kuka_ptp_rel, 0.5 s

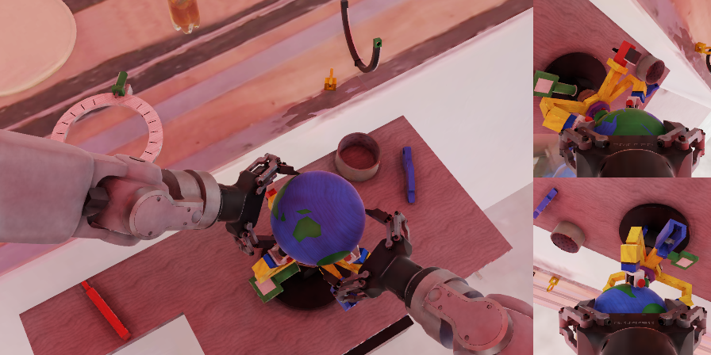R joints 18 31 -84 131 -116 21 -20, 420 -24 91, 54 60 -59, -84 48 -27, 102. L joints 117 48 -48 -121 132 2 5, 453 57 100, 40 -60 -69, 81 -12 57, 102. Camera 99 29 882, 45 8 -89, 18 -98 0

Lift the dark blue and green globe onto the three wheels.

R: PTP_REL {A1 0.60, A2 -3.14, A3 -0.52, A4 1.85, A5 -1.33, A6 0.07, A7 1.47}
R: GRIP(101.7)
L: PTP_REL {A1 -3.45, A2 -2.68, A3 3.22, A4 -0.21, A5 1.90, A6 1.89, A7 -2.27}
